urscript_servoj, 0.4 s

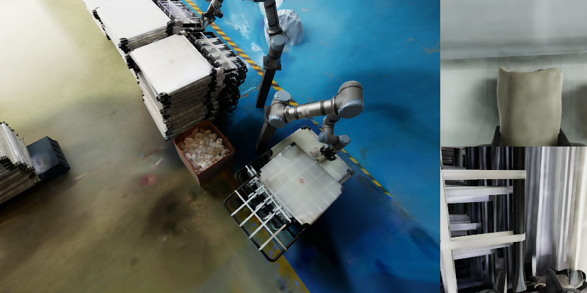R joints -90 -114 -68 -236 -104 55, 619 -364 881, 52 24 -82, 63 54 56, 39. L joints 78 -142 -119 -9 90 127, -453 521 386, 1 0 -100, 65 -76 1, 47. Camera 388 1268 1934, 2 -45 -89, -100 -7 2
servoj([-1.5786, -1.9940, -1.1840, -4.1141, -1.8189, 0.9684]) # right
rq_move(143) # right
servoj([1.3635, -2.4760, -2.0851, -0.1523, 1.5763, 2.2148]) # left
rq_move(119) # left

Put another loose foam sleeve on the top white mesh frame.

servoj([1.3636, -2.4681, -2.0881, -0.1556, 1.5762, 2.2155]) # left
rq_move(34) # left
